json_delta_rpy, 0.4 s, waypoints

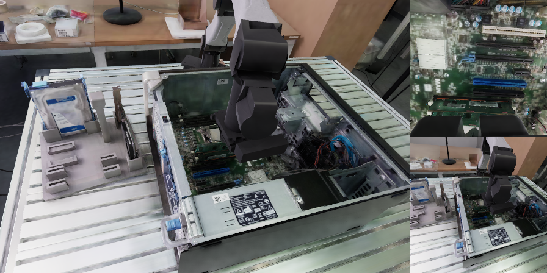R 384 139 88, -1 1 -100, 61 -79 -2, 0. Camera 799 167 512, -68 -12 -72, -29 95 12

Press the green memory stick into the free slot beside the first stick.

{"arm": {"position": {"x": -1.3, "y": 0.1, "z": 3.4}, "rotation": {"roll": -0.8, "pitch": 0.1, "yaw": -4.0}}}
